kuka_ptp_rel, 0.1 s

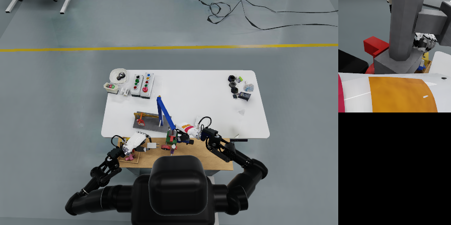R joints 35 -30 46 112 -74 21 -25, 331 -1 221, -39 84 -37, 88 46 13, 20, tips -70 114 181, -80 165 200, -69 120 144, -87 119 134, -108 124 126. L joints 9 43 -72 -125 106 -17 9, 292 133 157, -18 -76 -62, 98 -21 -3, 35, tips -1 138 172, 4 197 183, 17 144 132, 32 153 122, 53 161 116. Camera -15 8 1237, 44 1 -90, 1 -100 -1

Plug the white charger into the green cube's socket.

R: GRIP(4.1)
L: PTP_REL {A1 -2.73, A2 -0.32, A3 0.42, A4 0.91, A5 -1.14, A6 -1.98, A7 0.48}
L: GRIP(19.7)
